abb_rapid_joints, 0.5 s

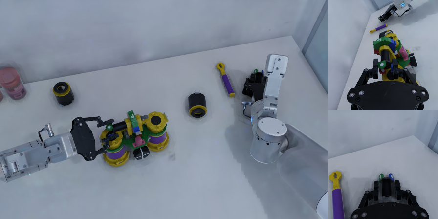R joints 48 27 -61 -47 70 -4 -35, 701 -376 15, 87 -35 -36, -37 -93 0, 30. L joints -57 34 69 -58 -32 -29 -42, 566 37 128, 30 -93 -22, -85 -15 -50, 25. Camera 205 -3 744, 53 -12 -84, -21 -98 0
T_ROB_R: MoveAbsJ [48.0,26.7,-60.8,-47.1,69.7,-3.9,-34.9], vmax, fine, tool0;
T_ROB_R: g_MoveTo 30.3;
T_ROB_L: MoveAbsJ [-57.3,34.1,68.9,-58.3,-32.3,-29.2,-42.3], vmax, fine, tool0;
T_ROB_L: g_MoveTo 24.8;

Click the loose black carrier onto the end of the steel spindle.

T_ROB_R: MoveAbsJ [48.3,25.9,-60.9,-45.5,69.7,-4.2,-34.2], vmax, fine, tool0;
T_ROB_R: g_MoveTo 0.0;
T_ROB_L: g_MoveTo 0.0;
